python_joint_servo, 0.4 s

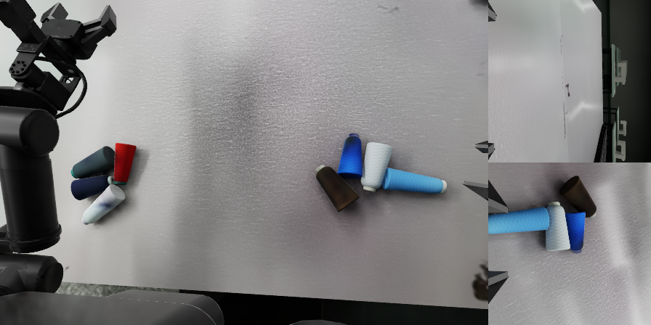R joints 38 -43 -42 -91 -7 -13 87, 227 -498 136, 25 59 -77, 94 -34 4, 60. L joints -2 11 -2 -116 10 39 -3, 560 214 203, 95 -16 -28, -16 -99 0, 107. Camera 150 -199 698, 16 17 -97, 1 -98 -17
right.servo_j([0.656, -0.758, -0.732, -1.586, -0.116, -0.231, 1.523])
right.gripper.move(0.060)
left.servo_j([-0.038, 0.195, -0.032, -2.022, 0.178, 0.675, -0.052])
left.gripper.move(0.107)

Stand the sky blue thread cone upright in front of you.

right.servo_j([0.682, -0.873, -0.642, -1.462, -0.144, -0.399, 1.516])
right.gripper.move(0.059)
